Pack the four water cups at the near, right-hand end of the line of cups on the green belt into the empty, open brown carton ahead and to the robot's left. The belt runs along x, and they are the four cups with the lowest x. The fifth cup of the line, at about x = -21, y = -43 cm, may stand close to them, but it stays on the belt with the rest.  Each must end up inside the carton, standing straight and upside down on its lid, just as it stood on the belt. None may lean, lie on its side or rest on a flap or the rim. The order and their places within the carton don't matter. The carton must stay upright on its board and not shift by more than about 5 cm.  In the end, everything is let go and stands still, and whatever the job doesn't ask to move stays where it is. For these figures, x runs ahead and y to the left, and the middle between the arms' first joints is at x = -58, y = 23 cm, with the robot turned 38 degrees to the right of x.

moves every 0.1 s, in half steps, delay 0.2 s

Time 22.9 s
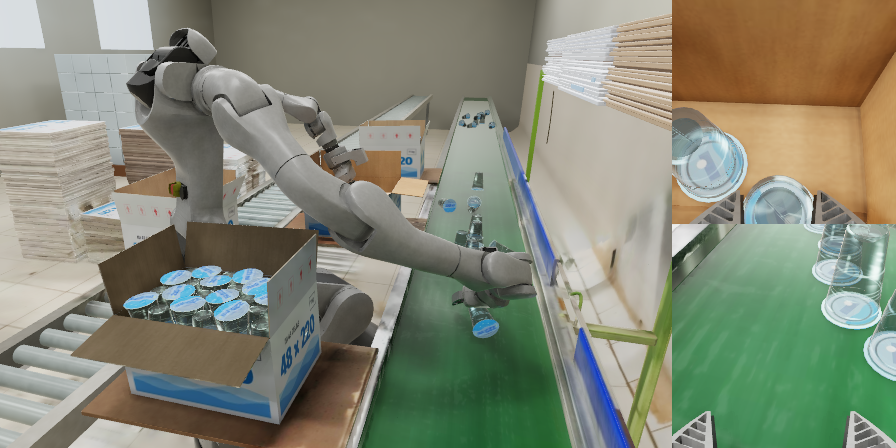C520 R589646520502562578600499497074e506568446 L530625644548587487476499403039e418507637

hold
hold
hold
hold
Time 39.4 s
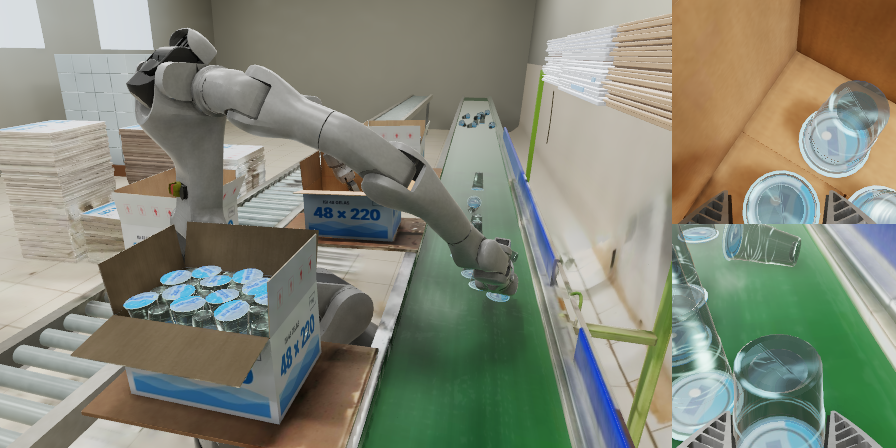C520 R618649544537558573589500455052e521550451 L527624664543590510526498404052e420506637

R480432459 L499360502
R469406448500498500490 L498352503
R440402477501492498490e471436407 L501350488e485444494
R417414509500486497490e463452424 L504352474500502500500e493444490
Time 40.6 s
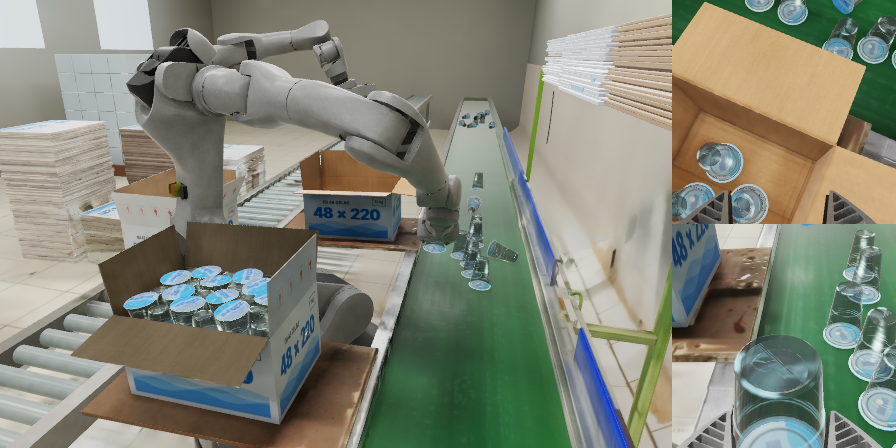C520 R566615558512560579598504482052e513528425 L532570625538593503511499401052e425479628

R429386577505484494490 L531478355501520506500e562446434
R423408565502484497490 L534470354502518504500
R442432550501488498490 L531476365502516504500
R463452535501492498490 L528482372501516506500
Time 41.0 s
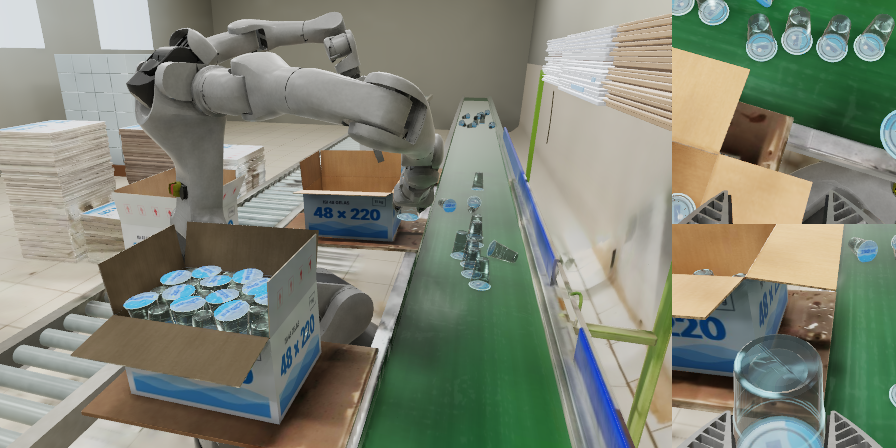C520 R550594573504558582600501494052e515523426 L538567596534594499498499400052e435471618

R484476516 L520488404502512504500e543468427
R498488506 L512492435502508504500e526470440
R504494501 L510488465
R504494501 L503494485
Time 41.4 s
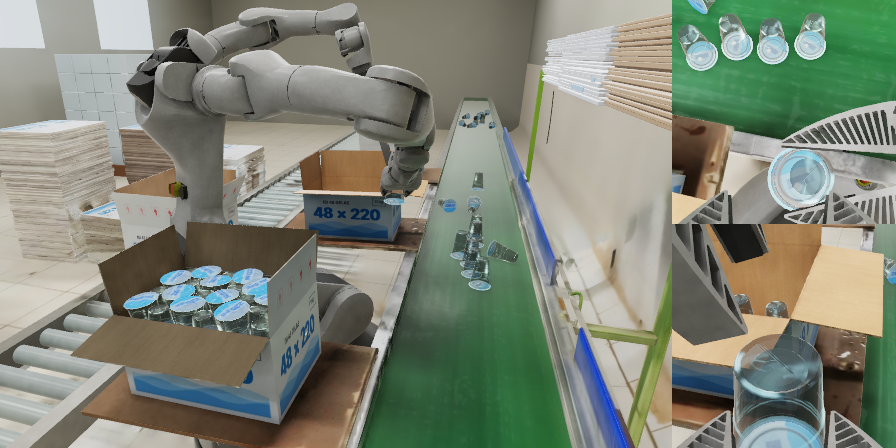C520 R545589577501557582600501498052e517521428 L542565577531595497490500401052e444466606

R504496501 L498500496
R503496502 L498498496
R503496502 L498498496
R502496501 L498500496
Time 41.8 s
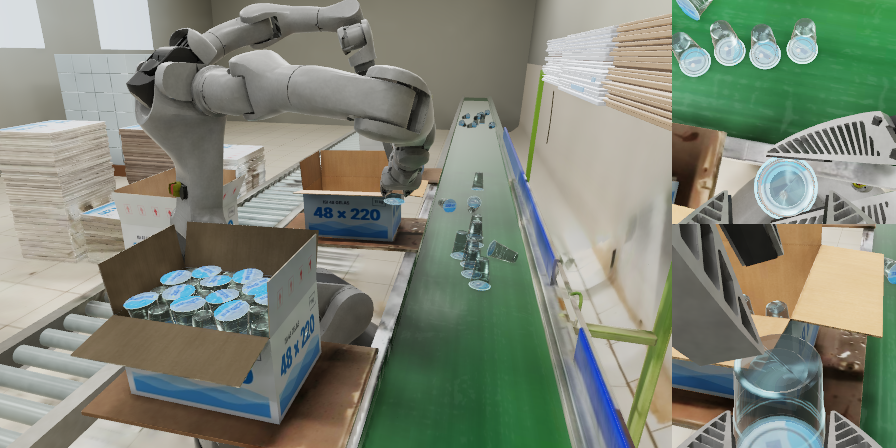C520 R545588577502557582600501498052e517521428 L542564576531595497489501401052e445465603

hold
hold
hold
hold
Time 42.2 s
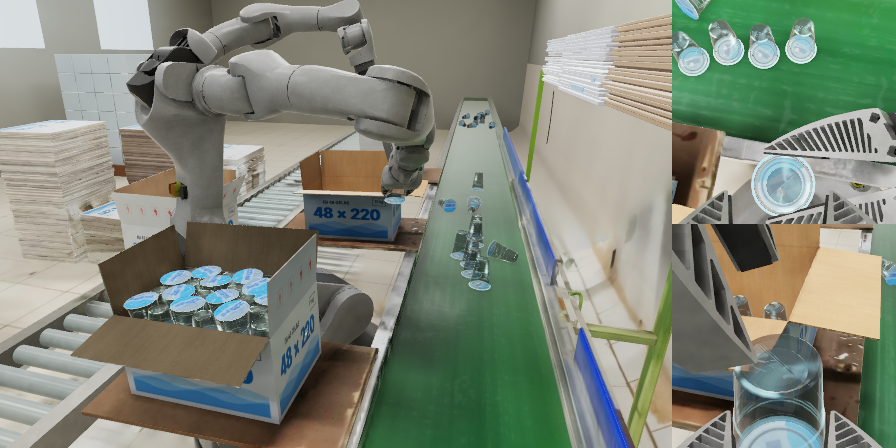C520 R545588577502557582600500498052e517521428 L542564575531595497489500401052e446465603

hold
L504512498
L507524497
L517544497
L522560496
L518552496
L512536497
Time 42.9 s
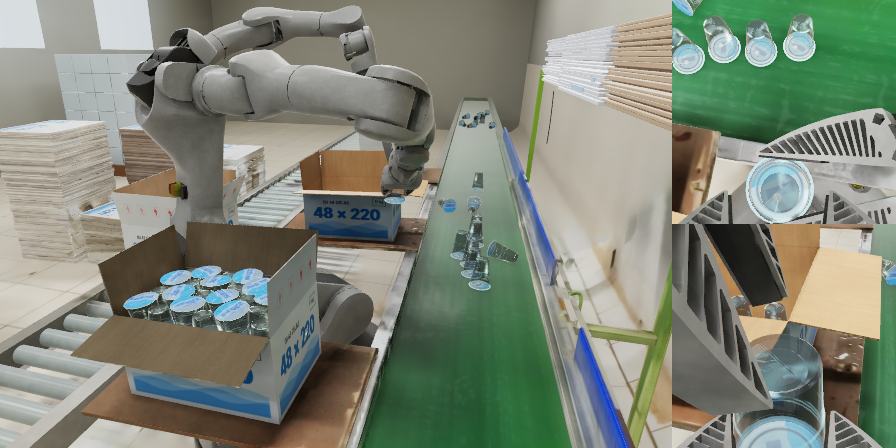C520 R545588577502557582600500498052e517521428 L544572575530595497489500401052e448468603

L510518500
L506508502
L505502504501500498472
L505502504501500498472e497490493
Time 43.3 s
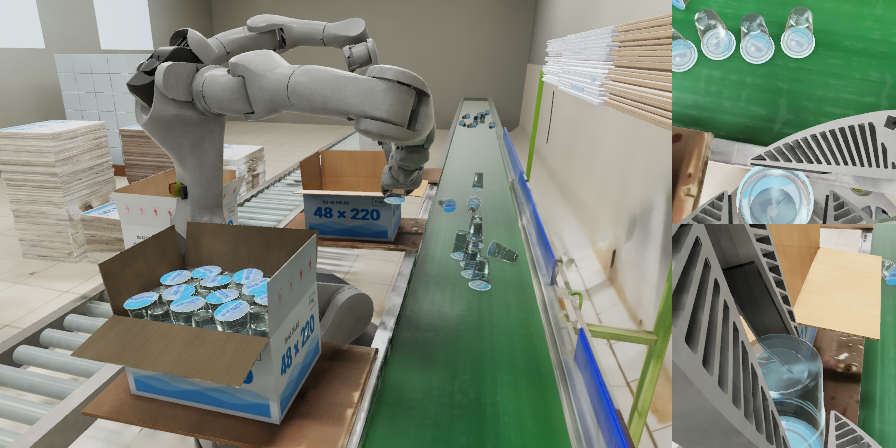C520 R545588577502557582600500498052e517521428 L545576574530595496489500401052e450471603

Re503488502 L504502501501500498488e499490492
Re503488502 L504498501501500498488
R506488505 L507496500500500497488
hold
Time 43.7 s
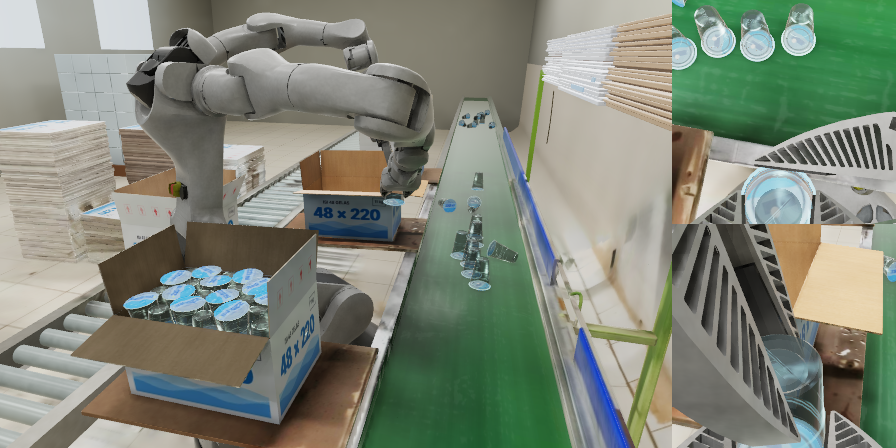C520 R545588577502558582600500497052e517520428 L546576574530595497489500401037e450470602

R497502500499500502520 L500504500
R496502499499500502520 L500506500
R501506486500500500515 L500498517
R505512472 L502490538e493490503
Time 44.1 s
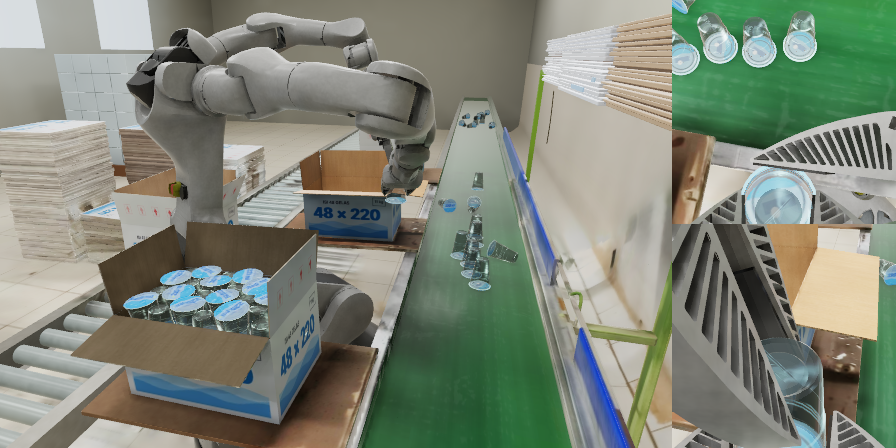C520 R545587577502557582600500497068e517520428 L546576574531595496489499401037e449470603

R521518471 L483480574501496498490e471486526
R531526473 L469468601501494498490
R534532477 L445472618501490498490
R526534482 L431478620500488497490
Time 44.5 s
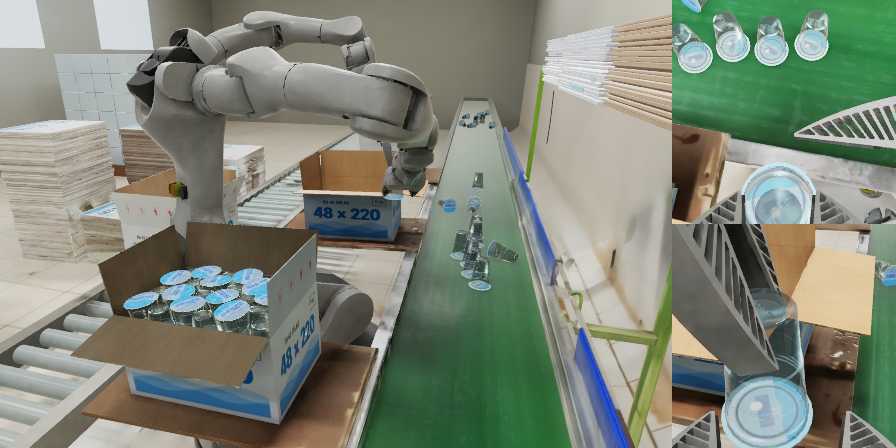C520 R549588573502556583600500498069e516521426 L543573586531595497491499400037e443469608

R513526489 L430484627500488497490
R502518494 L432490631500488497490
R496514495 L435496631500488497490
R497514493e503486502 L438496630498490499490
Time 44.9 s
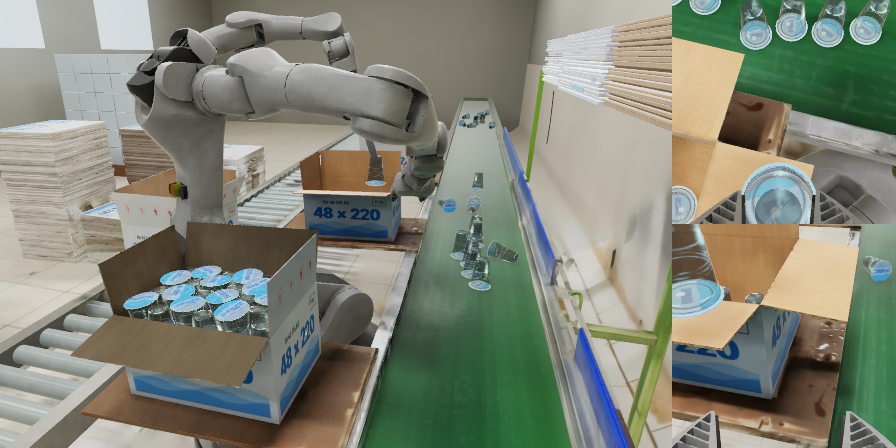C520 R553591572502556583600500497069e516521427 L530571610533595499498500400037e428469621

R497514493e503486502 L438502628498490499490
R512484504 L436506629498488499490
L442534618497490498490
R494518491 L444562608496490499490
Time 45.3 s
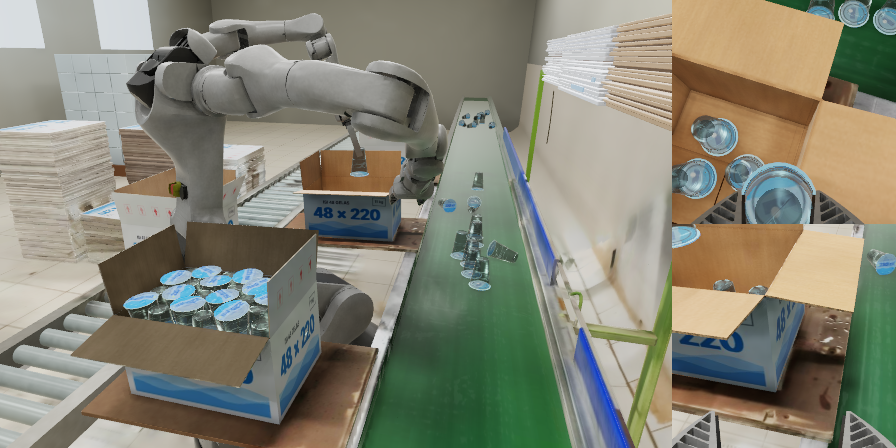C520 R553591572502556583600499498069e516520427 L519570636535594501504500400037e415474630

R495514494 L458606568496492502490e474542523
L478628538e490544517
L498624513
Re505482504 L502620501
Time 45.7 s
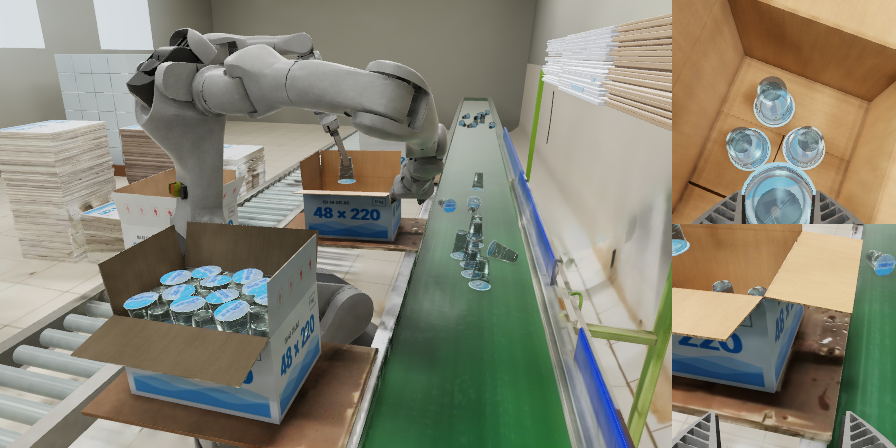C520 R552592571502557582600500497069e516519427 L511588652535594502509498400037e409483635

Re505480504 L496596495
R512476511 L497566498
L500532500
R496510495 L500512500
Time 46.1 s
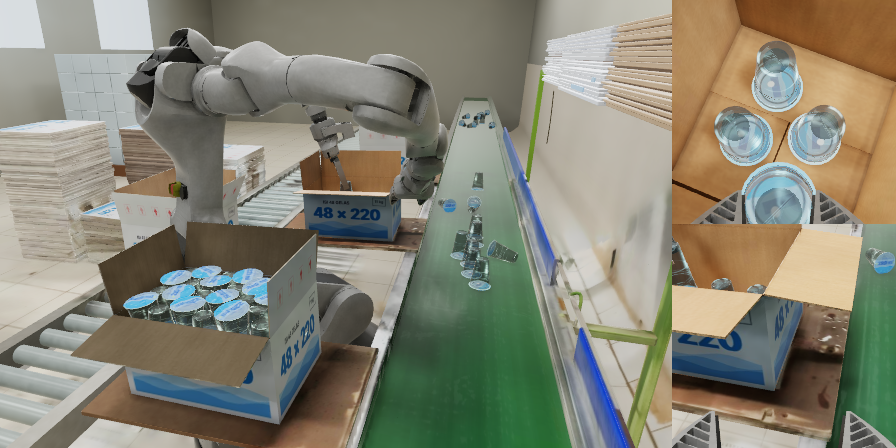C520 R552592571502557582600500497069e517517427 L511605652535594501510498400037e410490637

R498508496
hold
hold
hold
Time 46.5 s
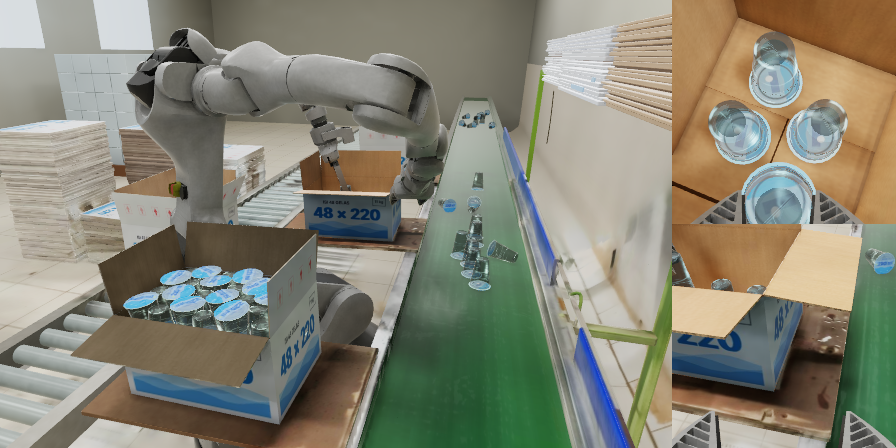C520 R552593571502557582600500497069e517517427 L511608652535594501510498400037e410492637

hold
hold
L499514502
L502530501
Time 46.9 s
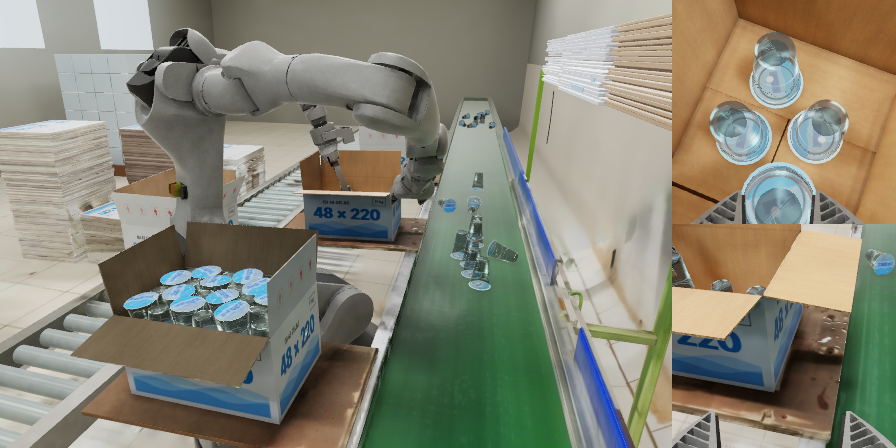C520 R552593571502557582600500497069e517517427 L511608652535594501509498400037e411492637

L501558498
L502576497
L499572494
L499560494
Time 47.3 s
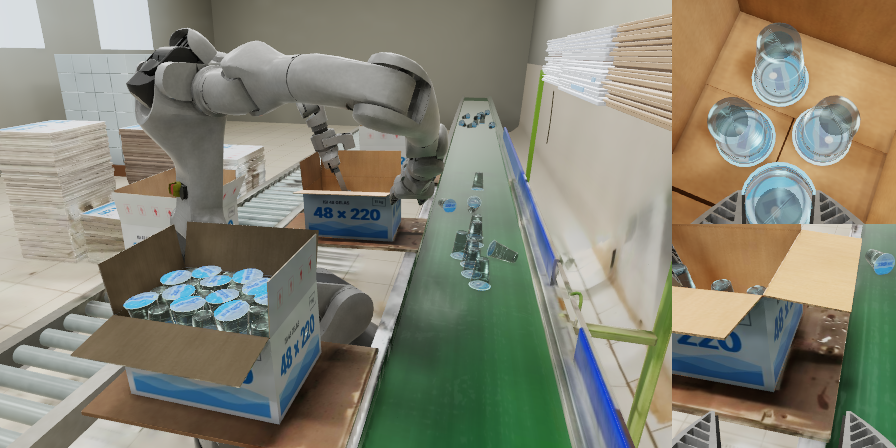C520 R552593571502557582600500497069e517517427 L512615653535594502509499400037e412495637

L501542496
L499532494e502524501
L500518497e498518503
L494514498
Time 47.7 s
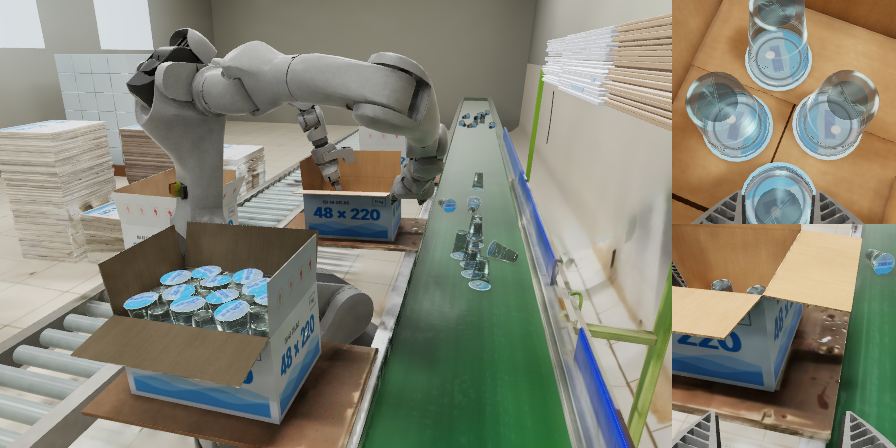C520 R552593571502557582600500497069e517517427 L512626652535594502509498400037e415500638

L493506500499498502518
L496502499500500500518
L496502499500500500513
hold
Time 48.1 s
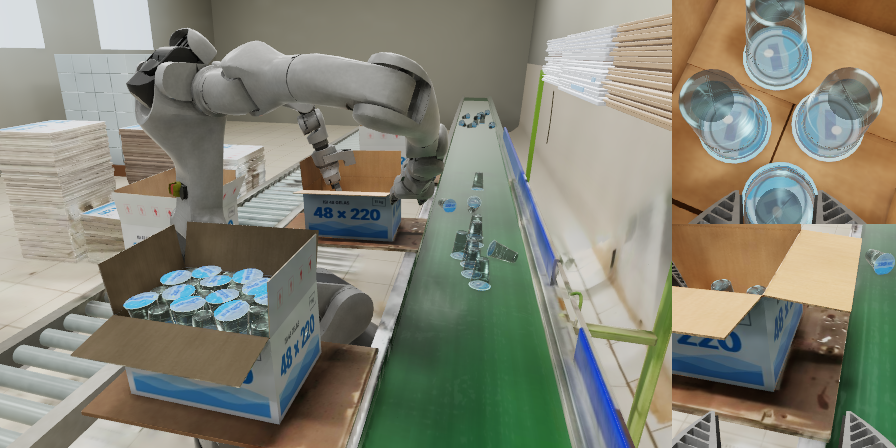C520 R552593571502557582600500497069e517517427 L512628652535594502510498400051e415502638

L500480497
L498458499
L497410500
L497376500
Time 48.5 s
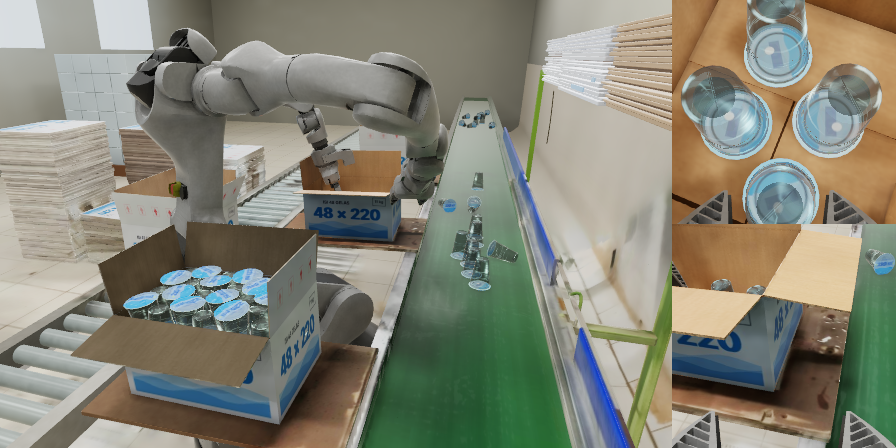C520 R552593571502557582600500497069e517517427 L512625652535594502509498400052e413499638

L499352504
L496346505
L495348504
L498354503
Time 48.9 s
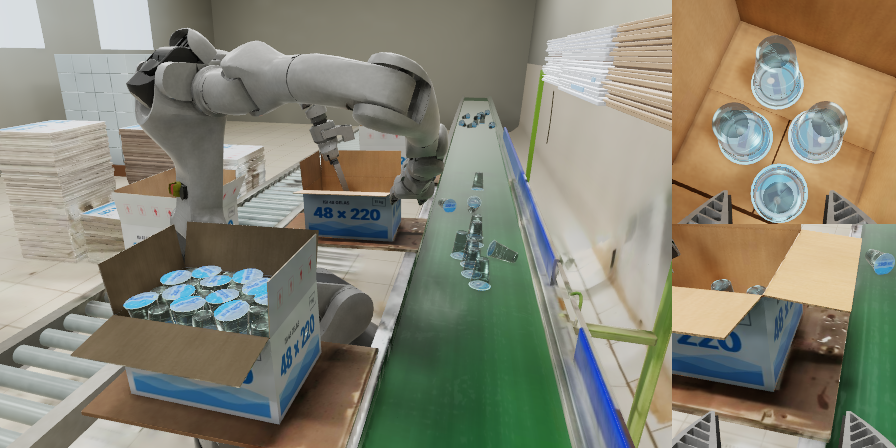C520 R552593571502557582600500497069e517517427 L511603652535594501509498400052e409491637

L499390502
L500424500
L500464497
L501484496
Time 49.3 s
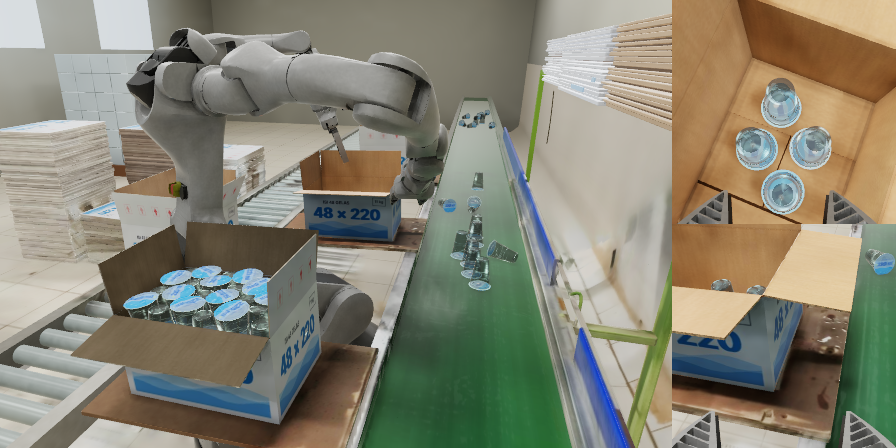C520 R552593571502557582600500497069e517517427 L510577653535594502510499400052e407480635

L499496494
L500498497
hold
hold
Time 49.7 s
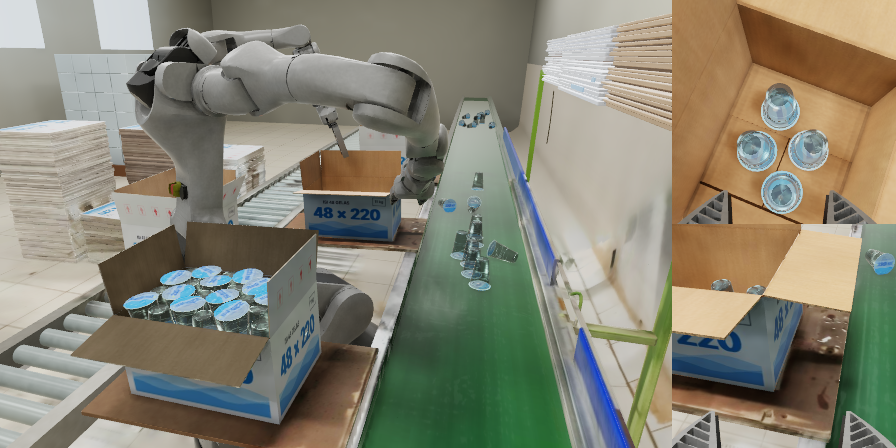C520 R552593571502557582600500497069e517517427 L510575653535594502509499400052e407479634

hold
hold
hold
hold
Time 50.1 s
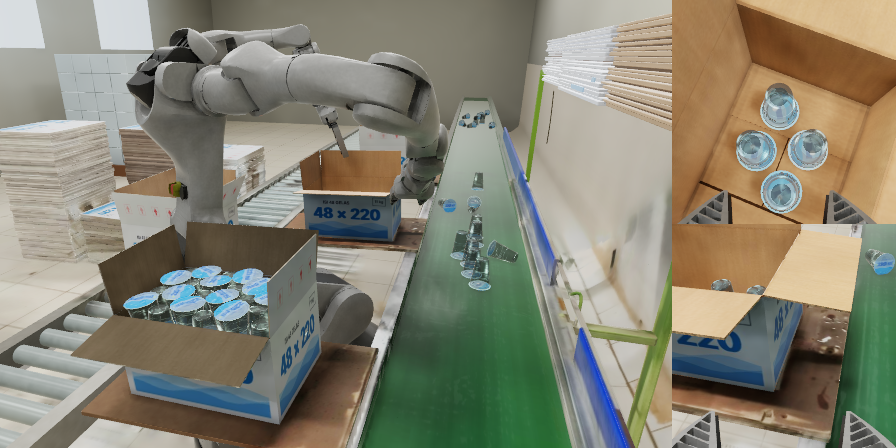C520 R552593571502557582600500497069e517517427 L510575653535594502510499400052e407479634

hold
hold
hold
hold
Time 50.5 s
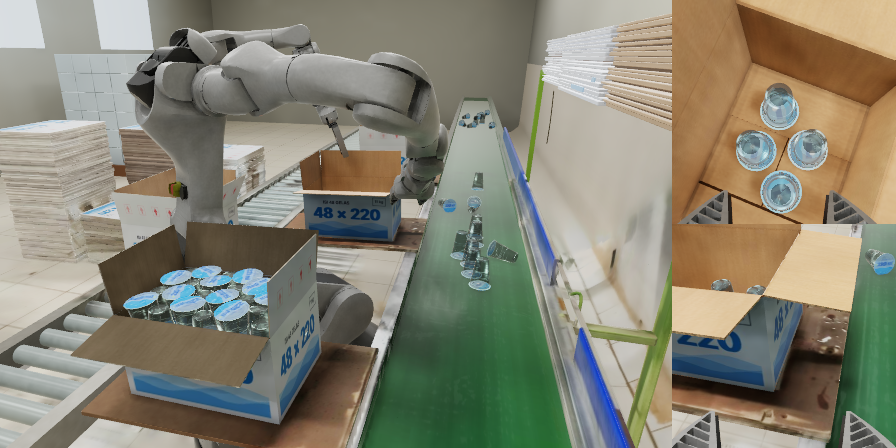C520 R552593571502557582600500497069e517517427 L510575653535594502510498400052e407479634

hold
hold
hold
hold
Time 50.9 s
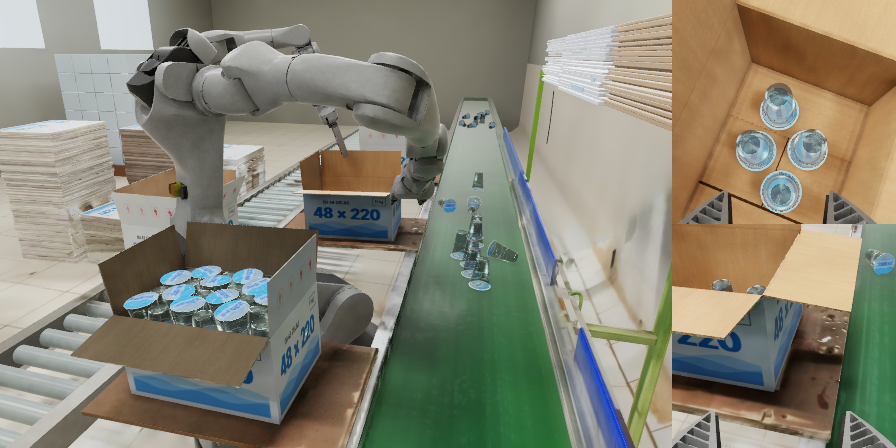C520 R552593571502557582600500497069e517517427 L510575653535594502510498400052e407479634

done
